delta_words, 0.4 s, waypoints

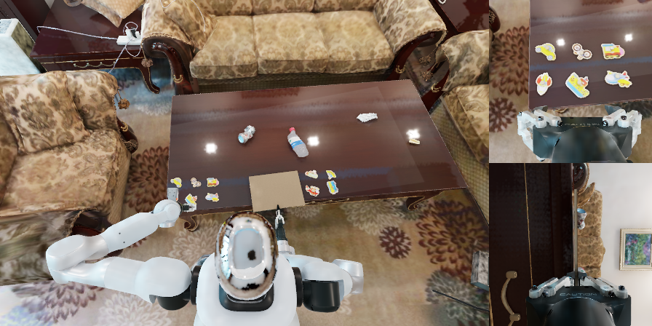R 169 1420 545, -3 1 100, 1 -100 1, 6. L -311 1311 508, 0 91 42, 100 1 0, 101. Camera 1929, -1 87 50, 100 1 0

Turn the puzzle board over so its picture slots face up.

R left 18 up 102 away 17 tipnear 2 ccw 3 tipleft 26 close 6 L right 0 tipaway 0 open 1
